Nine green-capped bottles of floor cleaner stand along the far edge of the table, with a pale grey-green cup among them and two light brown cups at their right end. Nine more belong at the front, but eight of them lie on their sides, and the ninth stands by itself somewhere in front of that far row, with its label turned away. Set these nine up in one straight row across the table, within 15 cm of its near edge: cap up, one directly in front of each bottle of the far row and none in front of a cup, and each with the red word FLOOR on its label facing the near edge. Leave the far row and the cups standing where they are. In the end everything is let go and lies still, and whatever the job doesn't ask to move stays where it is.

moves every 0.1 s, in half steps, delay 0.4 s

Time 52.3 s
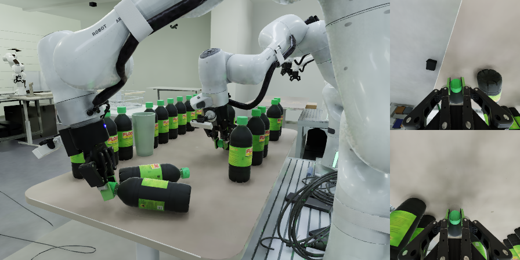C513 R525564491517596522422499563031e614468531 L454564390527596497510500599031e543453372

R540434570504536494490 L585436503497536493490
R551452558504532494490 L579452490495532494490
R552466547502528495490 L570464484496528495490
R548476533502524495490 L556474479496522495490
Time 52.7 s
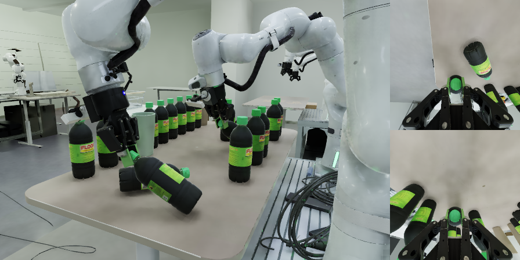C513 R528551504525595520438500579031e618464534 L466551396531595490532499595031e553448370

R552472531502526495490 L556472474496524495490
R553472529502526495490 L553472472496526495490
R552474523502522495490 L548474471497524497490
R543448513500528496490 L537446475497528497490
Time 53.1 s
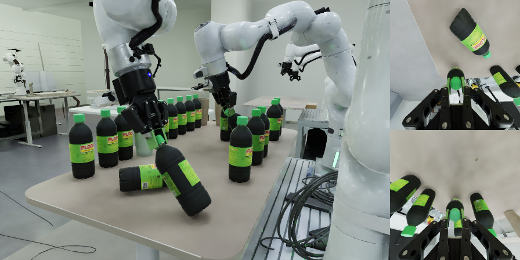C513 R537543514533593516457500590031e625458538 L480543394532593481551500586031e565445366

R535418508500536496490 L527416477497534499490
R520434504499522498490 L515432484497520499490
R509474500 L507476492
R500510496 L498510496
